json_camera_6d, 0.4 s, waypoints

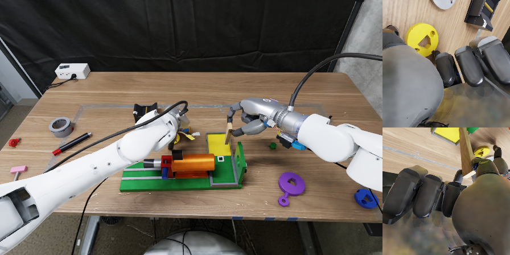R 119 1 651, -43 52 74, 4 83 -56, 20, tips -54 -150 226, -53 -179 225, -27 -140 130, -8 -146 122, 9 -152 116. L -75 39 801, -48 48 73, 23 -73 64, 72, tips -69 131 219, -71 217 218, -28 152 127, -9 158 118, 9 162 111. Camera 642, -2 -67 -74
{"right": {"position": [0.119, 0.001, 0.651], "rotation": [0.901, 0.216, 0.376, 0.037, 0.826, -0.562], "gripper": 0.020, "thumb": [-0.054, -0.150, 0.226], "index": [-0.053, -0.179, 0.225], "middle": [-0.027, -0.140, 0.130], "ring": [-0.008, -0.146, 0.122], "little": [0.009, -0.152, 0.116]}, "left": {"position": [-0.075, 0.039, 0.801], "rotation": [-0.847, -0.476, -0.237, 0.234, -0.734, 0.637], "gripper": 0.072, "thumb": [-0.069, 0.131, 0.219], "index": [-0.071, 0.217, 0.218], "middle": [-0.028, 0.152, 0.127], "ring": [-0.009, 0.158, 0.118], "little": [0.009, 0.162, 0.111]}}

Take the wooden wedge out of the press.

{"right": {"position": [0.222, 0.009, 0.643], "rotation": [0.938, -0.015, 0.346, 0.077, 0.983, -0.164], "gripper": 0.011, "thumb": [-0.054, -0.150, 0.226], "index": [-0.053, -0.179, 0.225], "middle": [-0.027, -0.140, 0.130], "ring": [-0.008, -0.146, 0.122], "little": [0.009, -0.152, 0.116]}, "left": {"position": [-0.028, -0.007, 0.788], "rotation": [-0.928, -0.372, 0.002, 0.289, -0.718, 0.634], "gripper": 0.039, "thumb": [-0.062, 0.147, 0.219], "index": [-0.063, 0.199, 0.219], "middle": [-0.028, 0.152, 0.127], "ring": [-0.009, 0.158, 0.118], "little": [0.009, 0.162, 0.111]}}
